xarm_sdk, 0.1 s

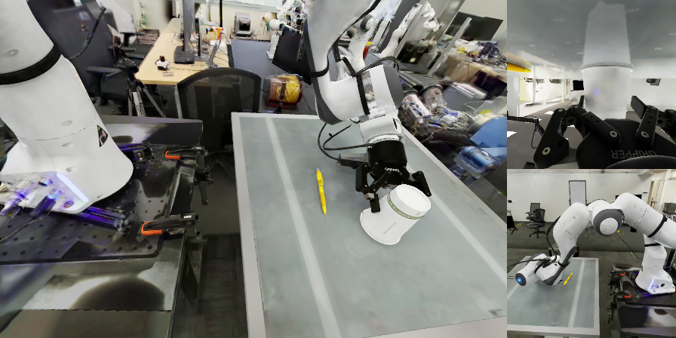R 629 -134 54, -15 -93 -34, 99 -17 1, 88. Camera 272 -320 390, 15 68 -72, 99 -10 11
arm.set_servo_cartesian([629.2, -134.4, 53.7, 178.6, 70.4, 79.1])
arm.set_gripper_position(848)

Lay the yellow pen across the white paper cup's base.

arm.set_servo_cartesian([626.4, -82.4, 88.1, 179.8, 68.0, 80.2])
